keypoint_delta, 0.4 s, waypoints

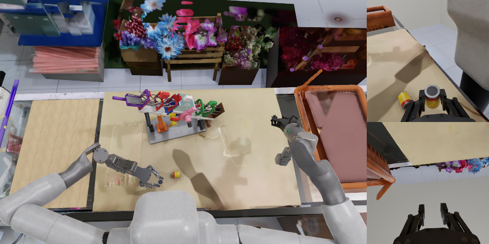R 374 879 401, 5 71 70, -100 -1 8, 28. L -107 1026 179, 90 26 -35, -37 1 -93, 26. Camera 1125, -1 92 40, 100 1 0

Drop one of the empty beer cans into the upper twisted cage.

R500500500505500500496500501 L463407577512542575485540527
